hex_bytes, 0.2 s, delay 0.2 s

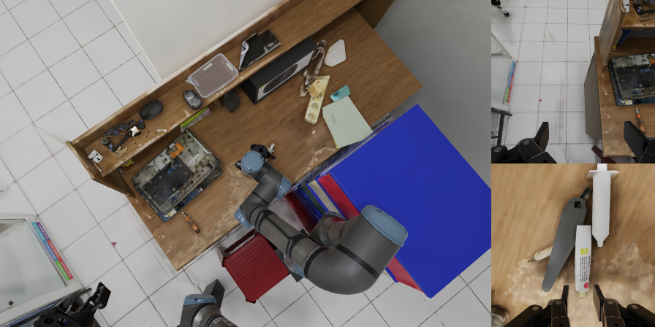R 24 1299 169, -1 100 0, 87 0 -49, 33. L -455 925 -236, -26 88 40, 81 -3 59, 87. Camera 1345, 0 99 16, 100 0 0

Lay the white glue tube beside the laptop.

8008008008008008009F580080080080080080000D
